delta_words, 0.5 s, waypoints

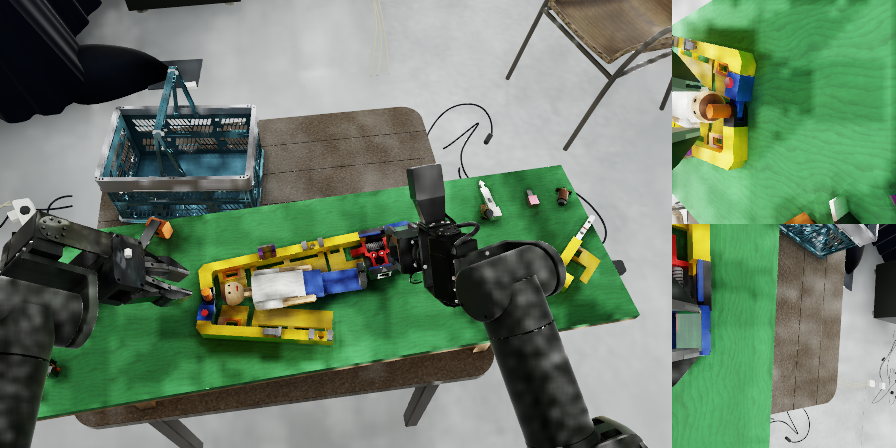R 112 742 468, -17 69 70, 97 0 23, 28. L -239 711 358, 62 77 16, -25 0 97, 27. Camera 937, 0 84 55, 100 0 0

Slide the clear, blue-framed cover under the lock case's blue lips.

R right 1 down 10 near 3 tipnear 4 tipright 1 close 28 L right 0 open 1
